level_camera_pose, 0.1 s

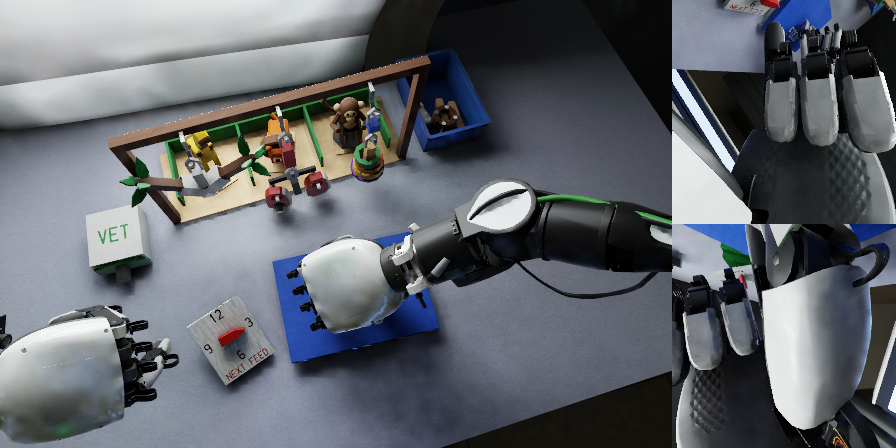R 23 599 146, 0 100 -1, 97 0 23, 17, tips 23 94 79, 27 55 85, 23 74 8, 41 72 -2, 58 70 -13. L -239 515 56, 2 100 -5, 97 -1 26, 92, tips 30 -133 70, 33 -17 82, 15 -76 6, 30 -74 -6, 46 -72 -18. Camera 636, 0 93 37, 100 0 0
R506650287500600499597500523017t500500500i500500500m500500500r500500500l500500500 L440629264502600495597499526092t500500500i500500500m500500500r500500500l500500500

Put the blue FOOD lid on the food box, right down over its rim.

R506650286500600499597500522036t500505501i500496502 L440629264502600494597500526096i500499500
